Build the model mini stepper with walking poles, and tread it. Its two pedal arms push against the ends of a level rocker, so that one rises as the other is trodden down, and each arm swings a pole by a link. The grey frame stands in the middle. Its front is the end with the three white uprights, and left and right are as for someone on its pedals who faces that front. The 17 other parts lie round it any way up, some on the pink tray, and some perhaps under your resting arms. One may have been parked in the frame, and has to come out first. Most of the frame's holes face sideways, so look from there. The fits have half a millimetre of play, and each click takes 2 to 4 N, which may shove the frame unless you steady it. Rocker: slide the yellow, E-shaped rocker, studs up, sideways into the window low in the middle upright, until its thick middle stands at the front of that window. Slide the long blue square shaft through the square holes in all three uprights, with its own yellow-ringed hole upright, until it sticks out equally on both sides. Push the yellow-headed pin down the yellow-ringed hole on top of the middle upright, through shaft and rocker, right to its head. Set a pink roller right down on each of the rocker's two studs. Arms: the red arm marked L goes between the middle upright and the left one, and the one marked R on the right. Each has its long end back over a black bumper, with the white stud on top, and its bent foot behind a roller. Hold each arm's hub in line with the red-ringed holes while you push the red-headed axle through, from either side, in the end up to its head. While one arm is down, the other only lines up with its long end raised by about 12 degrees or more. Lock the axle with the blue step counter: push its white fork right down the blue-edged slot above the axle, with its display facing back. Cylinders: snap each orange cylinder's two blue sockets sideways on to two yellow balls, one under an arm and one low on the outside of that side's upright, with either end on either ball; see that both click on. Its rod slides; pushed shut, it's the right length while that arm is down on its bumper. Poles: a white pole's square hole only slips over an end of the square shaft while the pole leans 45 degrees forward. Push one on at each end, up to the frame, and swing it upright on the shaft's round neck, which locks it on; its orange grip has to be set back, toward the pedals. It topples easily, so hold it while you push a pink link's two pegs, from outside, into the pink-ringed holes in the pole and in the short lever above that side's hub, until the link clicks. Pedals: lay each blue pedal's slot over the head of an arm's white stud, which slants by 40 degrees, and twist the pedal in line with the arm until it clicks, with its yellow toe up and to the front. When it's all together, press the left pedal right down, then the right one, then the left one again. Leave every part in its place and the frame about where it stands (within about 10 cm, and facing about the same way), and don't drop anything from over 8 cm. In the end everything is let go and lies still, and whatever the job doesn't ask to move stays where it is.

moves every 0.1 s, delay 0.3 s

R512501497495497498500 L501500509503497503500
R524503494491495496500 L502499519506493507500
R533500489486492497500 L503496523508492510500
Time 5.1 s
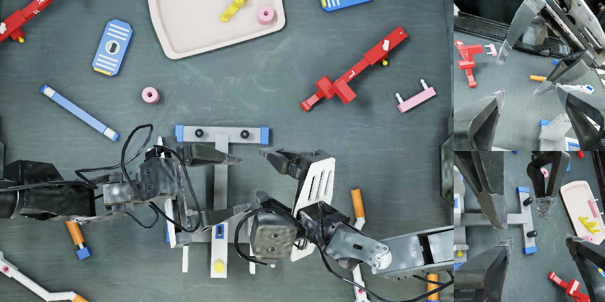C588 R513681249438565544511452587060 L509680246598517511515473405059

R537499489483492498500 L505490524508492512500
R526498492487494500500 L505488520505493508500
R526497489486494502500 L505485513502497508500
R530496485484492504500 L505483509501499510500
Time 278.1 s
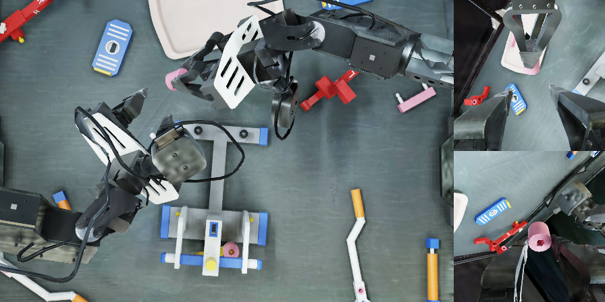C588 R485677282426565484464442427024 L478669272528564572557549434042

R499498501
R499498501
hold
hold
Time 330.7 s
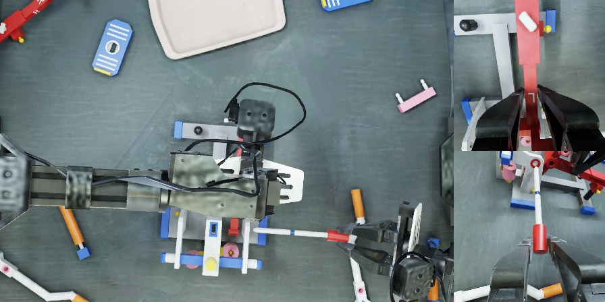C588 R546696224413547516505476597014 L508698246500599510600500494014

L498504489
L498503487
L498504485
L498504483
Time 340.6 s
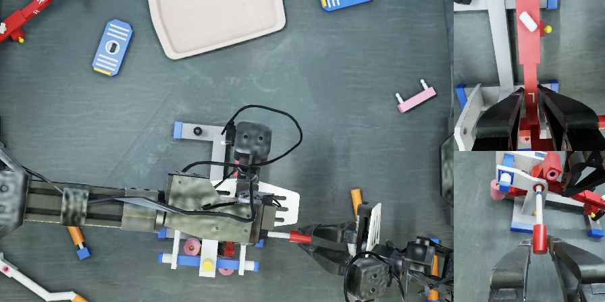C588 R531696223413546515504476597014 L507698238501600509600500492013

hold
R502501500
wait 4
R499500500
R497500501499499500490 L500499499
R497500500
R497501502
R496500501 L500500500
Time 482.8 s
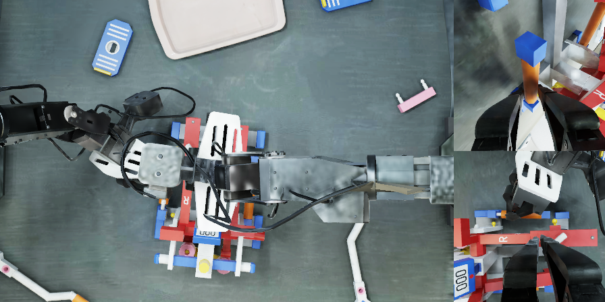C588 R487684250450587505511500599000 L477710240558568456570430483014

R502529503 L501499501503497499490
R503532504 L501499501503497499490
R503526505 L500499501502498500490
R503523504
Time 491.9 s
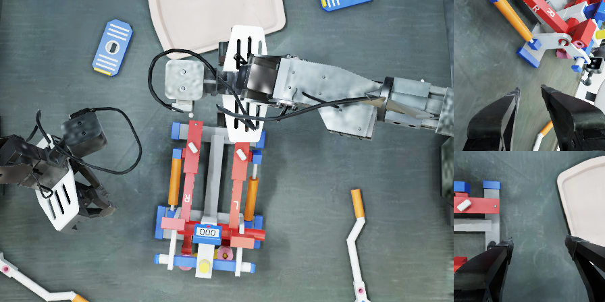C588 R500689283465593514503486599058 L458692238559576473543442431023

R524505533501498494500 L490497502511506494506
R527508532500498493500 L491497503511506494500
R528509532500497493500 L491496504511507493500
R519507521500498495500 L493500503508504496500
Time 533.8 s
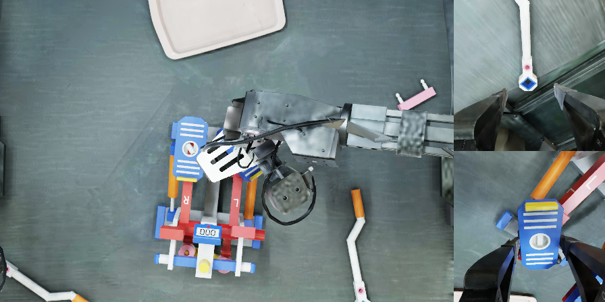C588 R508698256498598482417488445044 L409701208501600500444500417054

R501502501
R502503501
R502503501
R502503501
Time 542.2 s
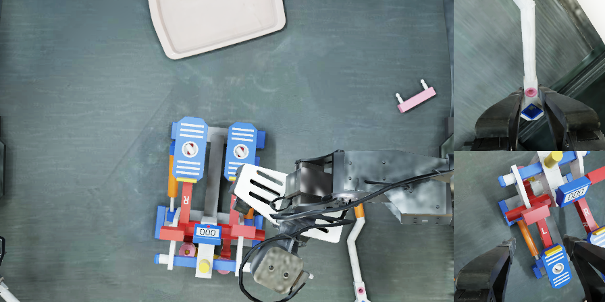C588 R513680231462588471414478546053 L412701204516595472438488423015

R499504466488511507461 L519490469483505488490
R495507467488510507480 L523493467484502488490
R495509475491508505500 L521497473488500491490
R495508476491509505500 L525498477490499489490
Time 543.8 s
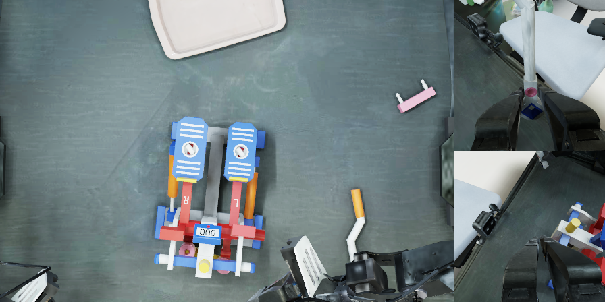C588 R510677202417549472464491593000 L446696184567548443434503425015

R520517515498520505500 L526495527509488482490
R521519517499518505500 L523493528510488482490
R520519517501517505500 L520493529511489482490
R517525515503512504500 L517492529512489483490
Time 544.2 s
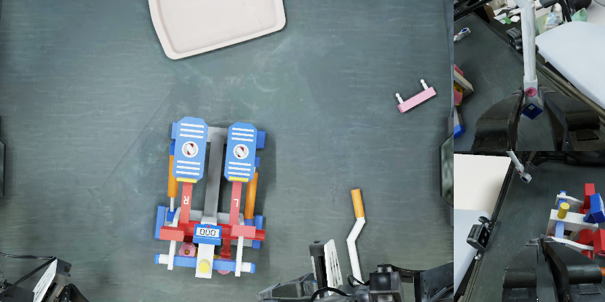C588 R514679205409540490489500599000 L456696191583535456447524419015

R515528512503509503500 L515491530512489483490
R510529507503504501500 L512490529512489484490
R507528503504500500500 L509490528513489485490
R504524500504498499500 L507490525512491487490
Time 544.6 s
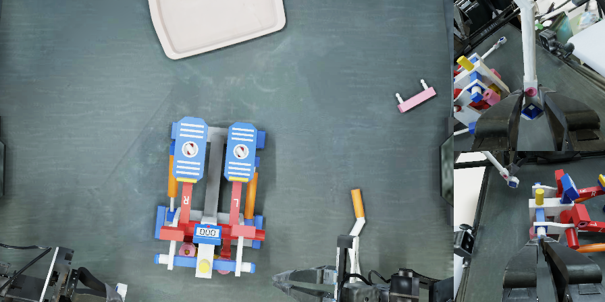C588 R520683210406534507509504600000 L462694199593522471464545418015

R504522499504498498500 L505489521510492488490
R502517500504498498500 L503491518508493491490
R499514501503498498500 L502492515507494492490
R496511501503499499500 L505493511505496494490
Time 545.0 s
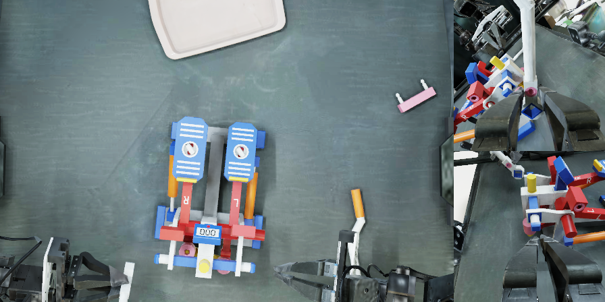C588 R521690211406533510512504599000 L465692207598510483481562424015

R493510502 L508494508504497495490
R493508501 L511494505501498497490
R494506501 L511495502
R495507500 L510495501
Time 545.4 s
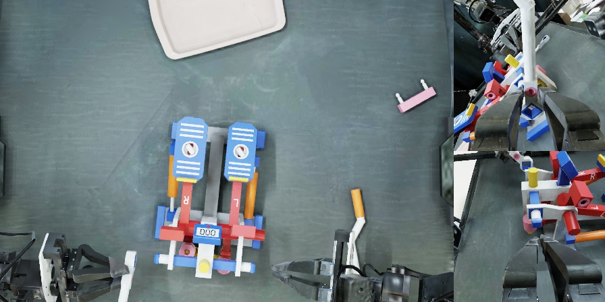C588 R519692211406533510511503599000 L466690211599503489490569428015

R495506500 L510496501
R495507501 L510496501
R496507501 L509497501
R498507501 L505496501
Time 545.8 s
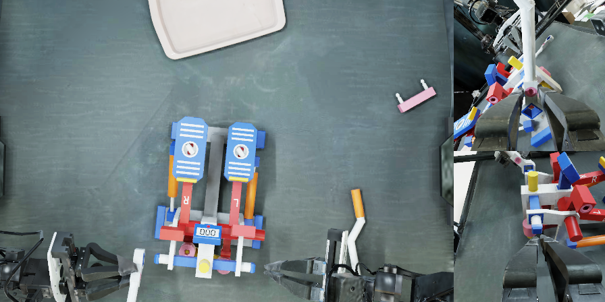C588 R517692212406533510512503599000 L469690211599502490491570429015

R500508500502498499500 L503496501
R501507499 L502495501
R501507501 L502496501
R502507500 L501496502
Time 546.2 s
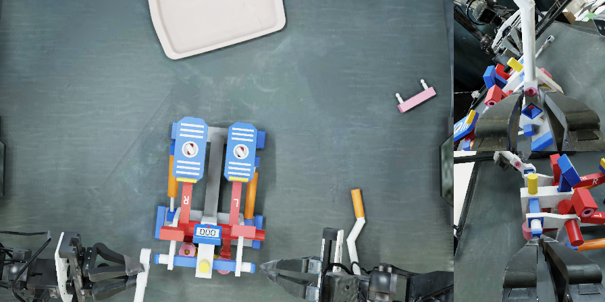C588 R515692212406533510512503599000 L472690211599502490491570429015

R502506500 L502496502
R502504501 L501495501
R502503501 L501496500
L500496500
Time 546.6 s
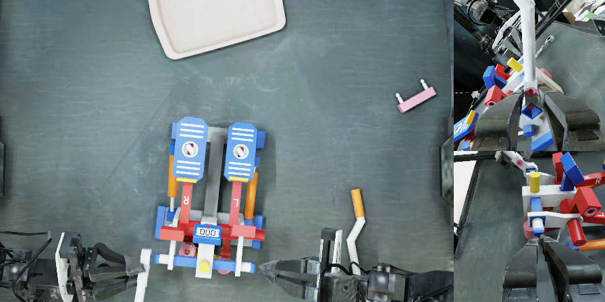C588 R515693212406533509511502599000 L472690211599502490491570429015

L500497500
hold
hold
hold
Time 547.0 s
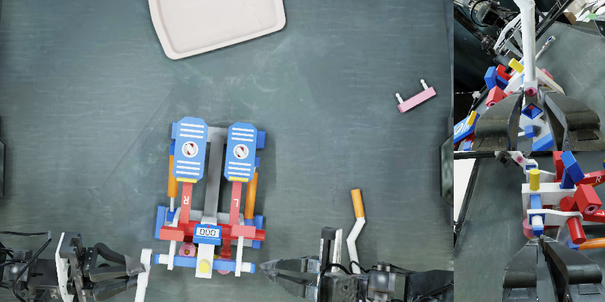C588 R516694212406534509510501599000 L472689211600502490492570429015

hold
hold
L502501501501500501490
L504501501
L503501501
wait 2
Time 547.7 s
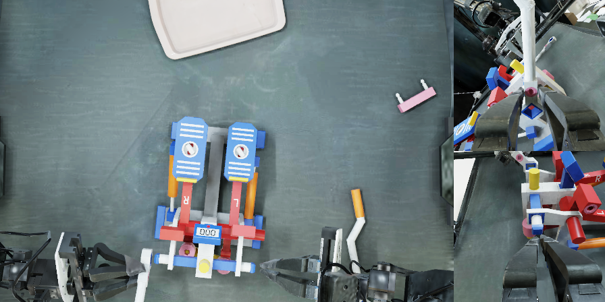C588 R516694212406534509510501599000 L472689211600501490492570429015

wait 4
R498500500 L502500500
R496499500 L503500499501501500490
R496499501 L504500500
R498499499 L505500501
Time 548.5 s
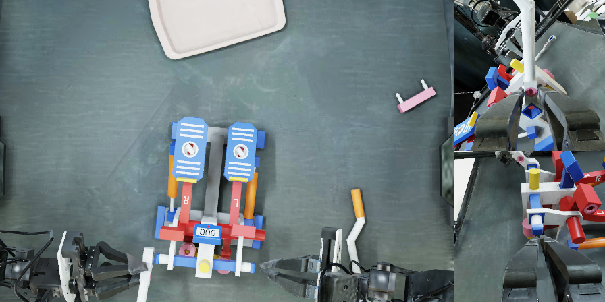C588 R516694212406534509510501599000 L473689212600502490492570429015

R498499498 L505500501
R498498498 L505500499500501501490
R498498498 L503500500
R498498498
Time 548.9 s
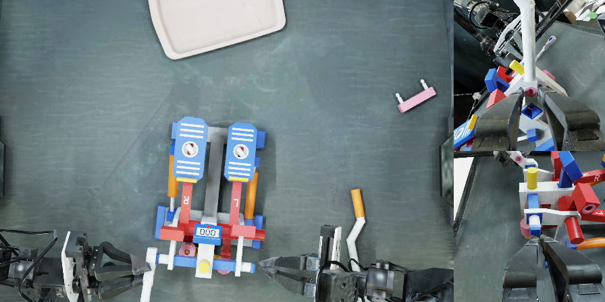C588 R515694213407534510511501599000 L474689211599502490491571430015

R498498498
hold
hold
hold
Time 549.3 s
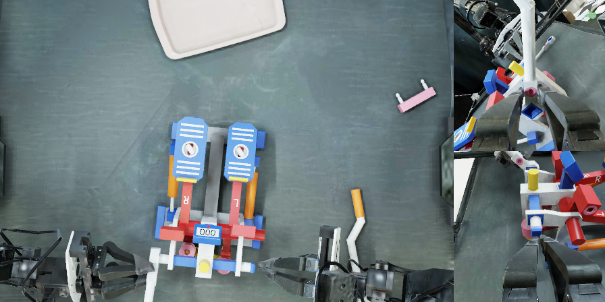C588 R515694212406534509510501599000 L475689211599503489490571430015

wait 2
L503500500
L505500499
L507500499
L507501499
L508500499
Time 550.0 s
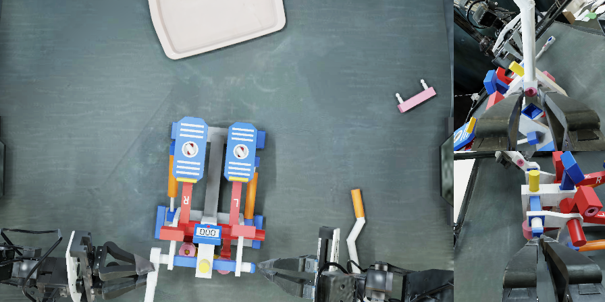C588 R515694212406534509510502599000 L476689211599503489490571430015

L508501499500501500490
L506501499
L504500500
L503500500
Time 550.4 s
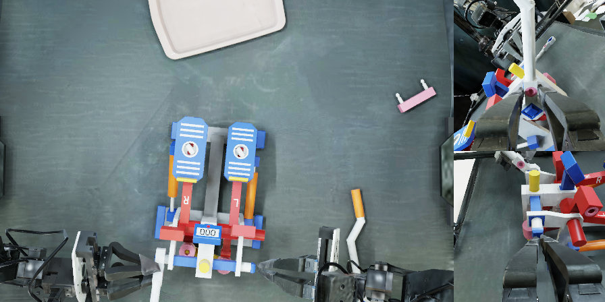C588 R515694212406534509510502599000 L478689211599504489489570430015

L503500500
L503501501
L503500500
L503500500
L503500501
L503500501
L502501500
L502500500
L503500501
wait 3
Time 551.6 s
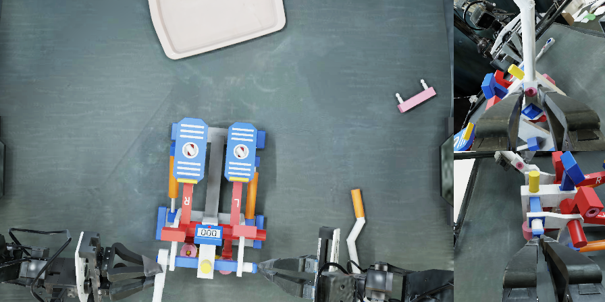C588 R515694212406534509510501599000 L478689211599504488489570430015

hold
hold
L502500500
L503500499
L503501500
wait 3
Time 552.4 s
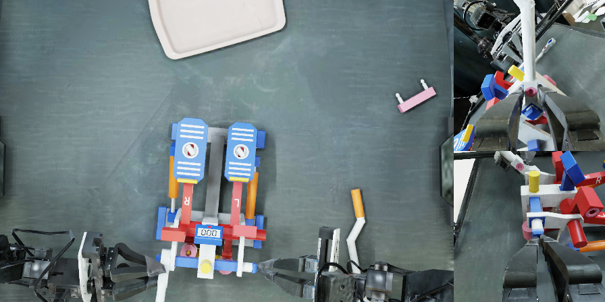C588 R515694212406534509510501599000 L480689211599503488489570430015

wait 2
R509500500 L501499500494499500490
R517499499 L500500502489499501490
R519494499501500500522 L499498503484500502490
R516488497500500500522 L499499503483500502490
R509479499501499499515 L499498503483500502490
R505473501502497498500 L498498504483500502490
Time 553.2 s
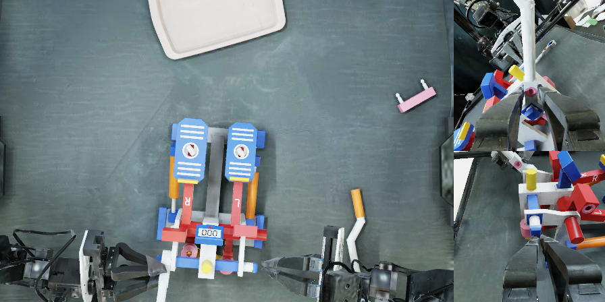C588 R517694212406534510511501599003 L480689211599502489490564424015

R500477504505492495500 L498499504483501503490
R495481507508488493500 L497499505483501503490
R493490512510485492500 L497499505483501503490
R493494513511484492500 L497499505483501503490
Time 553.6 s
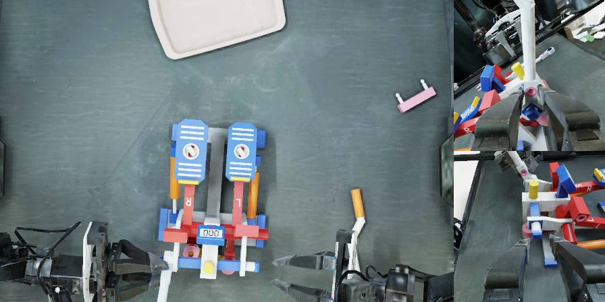C588 R520686212406534508507497600020 L481688212599501489490546412015

R497499512512484492500 L496500505483501503490
R500500512512485493500 L497500505483500502490
R503501511511486494500 L496501505483500502490
R504502511510488494500 L497500505483501502490
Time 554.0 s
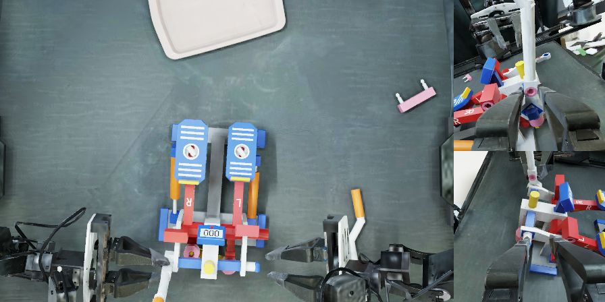C588 R517682216409542497489484598020 L481688213599501488488525404015

R506503513510489494500 L496501505484501502490
R507503512509489494500 L497501506484500502490
R509503514510489494500 L496501504484501502490
R511506515511488494500 L496502506484501502490
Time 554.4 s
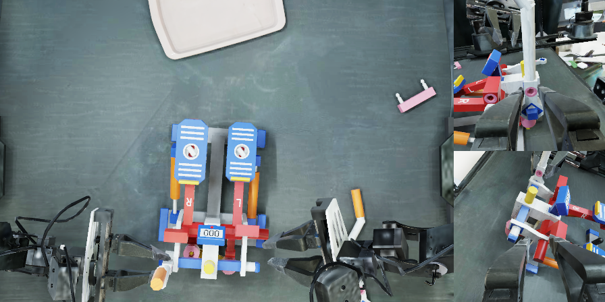C588 R517682220413549489472470591020 L481688215599500488488502401015

R514506518511488493500 L497501505483501502490
R517508521513487492500 L496501505484501502490
R520508523514486491500 L496502505484500502490
R522509524515486490500 L497502505485500502490
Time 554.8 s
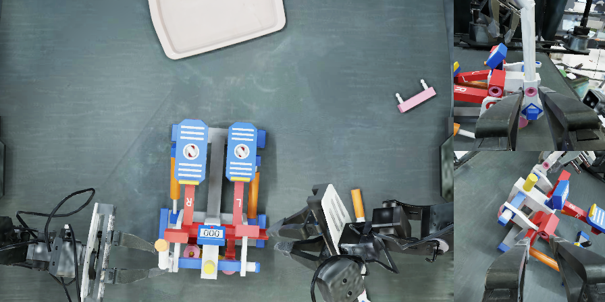C588 R519682225418556485457460581020 L481688216599499488488481403015

R525510526515486489500 L496502504487500502490
R528510526515486489500 L496502503490501501490
R531510527514487488500 L496501503495500501490
R533512527513487487500 L496501502
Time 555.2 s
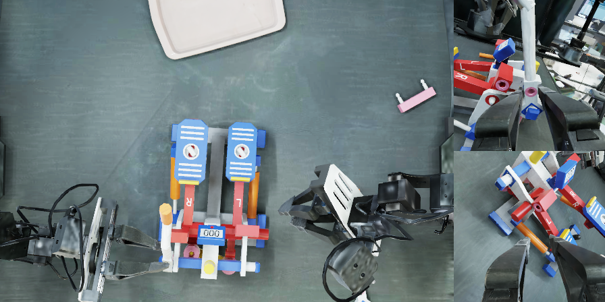C588 R524684233426565482440450563020 L481689218599499489489461409015

R535512527512487487500 L496501501
R536512526511488487500 L496501501
R527508517507492490500 L496501501
R528509516506493489500 L496501501
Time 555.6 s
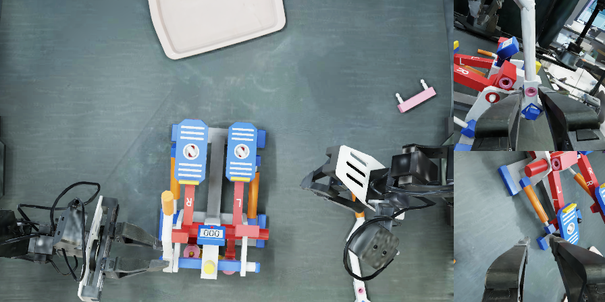C588 R534686243438577485425448541020 L481689218599498489489454412015

R532511518507491487500 L497500501
R528510516505493489500 L497501500
R528511519505492488500 L498500500
R529512521506488486500
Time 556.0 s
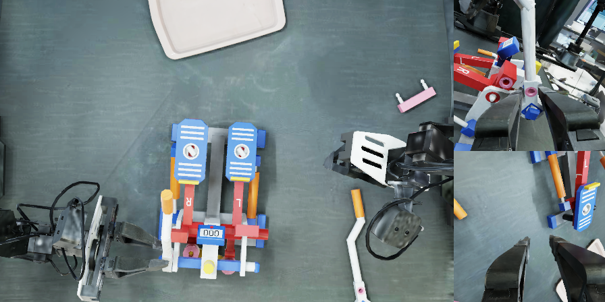C588 R543689251449585488415453525020 L481689218599499489489454412015

R528515525506486484500
R524515526505485484500
R522515526502484484500
R522515526500484484500
